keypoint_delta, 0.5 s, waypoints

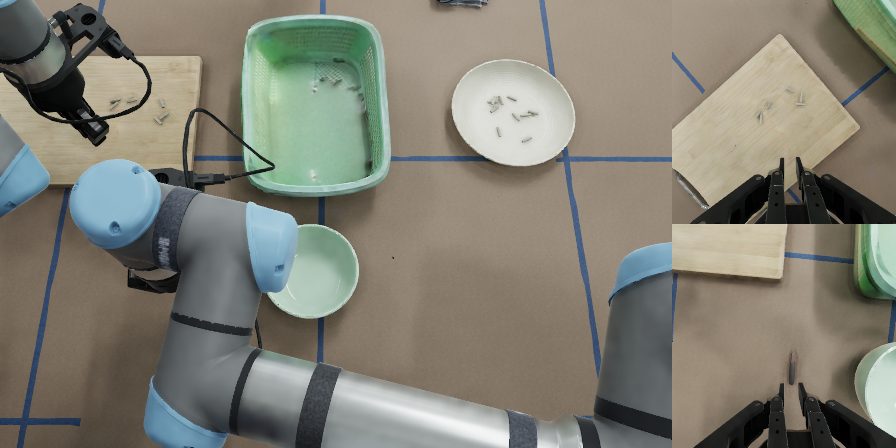R -187 749 185, 0 100 0, 99 0 11, 24. L -355 724 412, 0 100 0, 76 0 -65, 20. Camera 796, 1 94 35, 100 -1 0

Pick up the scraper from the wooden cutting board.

R501506509504500505495500497 L500500500503500497496500503
